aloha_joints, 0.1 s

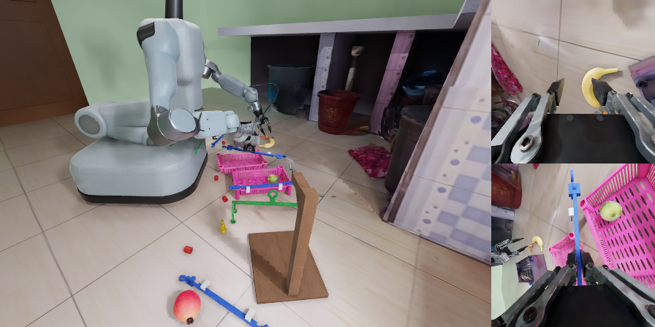R joints -45 46 -38 111 105 -2 37, 348 10 180, 41 50 -76, -12 -80 -59, 8. L joints 59 -29 0 -84 39 -12 36, 452 419 133, 43 -15 -89, -80 39 -45, 53. Camera 328 -1060 712, -2 87 -49, 100 3 0
[1.035, -0.501, -0.008, -1.465, 0.683, -0.209, 0.627, 0.52, -0.786, 0.807, -0.670, 1.940, 1.840, -0.028, 0.654, 0.08]

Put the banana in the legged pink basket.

[0.916, -0.576, 0.072, -1.378, 0.835, -0.181, 0.746, 0.53, -0.736, 0.882, -0.717, 1.922, 1.721, -0.083, 0.819, 0.00]
